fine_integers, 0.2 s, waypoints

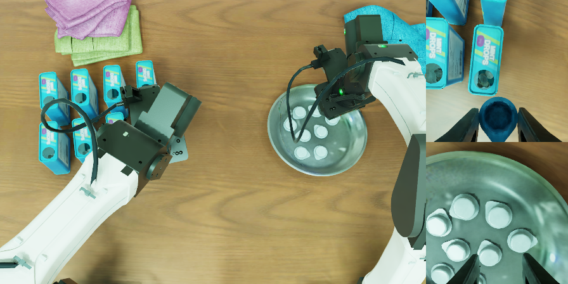R 402 -220 70, 14 10 -99, 37 -93 -4, 32. L 294 121 156, 43 5 -90, 21 -98 4, 30. Camera 28 38 915, 33 -2 -94, 0 -100 2
40236,-21951,7027,-30067,-5775,-2424,3156,29392,12076,15641,-30416,-3323,-6894,2952

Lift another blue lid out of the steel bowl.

40868,-24092,5604,-30945,-6150,-1329,3148,29427,13439,14549,-29963,-3172,-6695,1844
